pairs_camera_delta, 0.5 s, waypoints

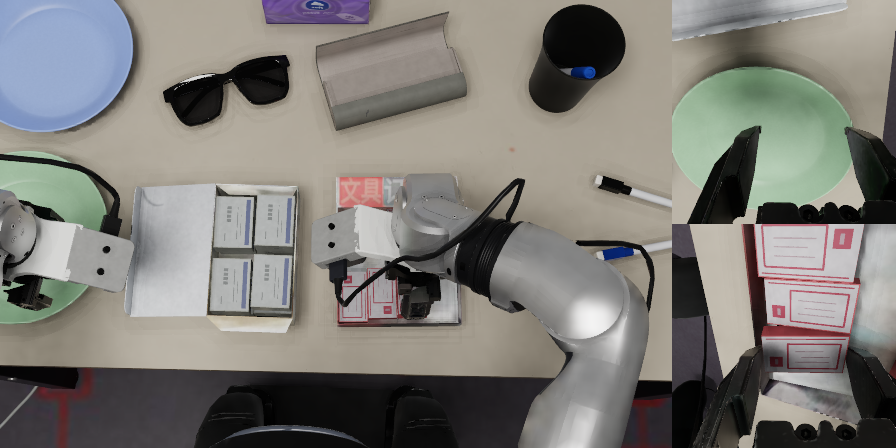R 79 67 889, 1 48 88, -2 -88 48, 53. L -278 44 841, 0 25 97, -19 95 -25, 57. Camera 905, 0 -24 -97

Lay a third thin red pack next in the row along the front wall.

R: position x=-3 y=+1 z=+0 rotation rx=-0.4 ry=+0.1 rz=+0.2 grip=+13 | L: position x=+0 y=+0 z=+0 rotation rx=+0.0 ry=+0.0 rz=-0.1 grip=-1
